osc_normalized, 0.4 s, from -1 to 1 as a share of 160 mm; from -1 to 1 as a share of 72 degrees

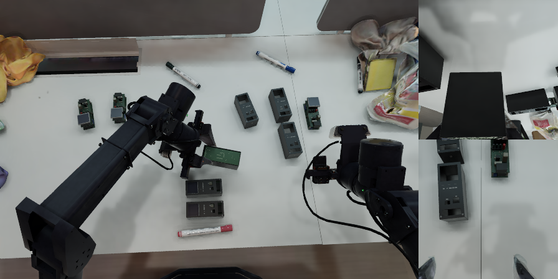R 345 -300 141, 58 0 -82, 1 -100 1, 61. L 386 -17 96, -9 -56 -82, 97 -24 6, 39. Camera 158 -3 756, 38 -2 -93, -3 -100 1

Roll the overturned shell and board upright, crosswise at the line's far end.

[0.000, 0.000, 0.000, 0.000, 0.000, 0.000, -0.40, -0.052, 0.292, 0.087, -0.067, -0.217, -0.404, 1.00]
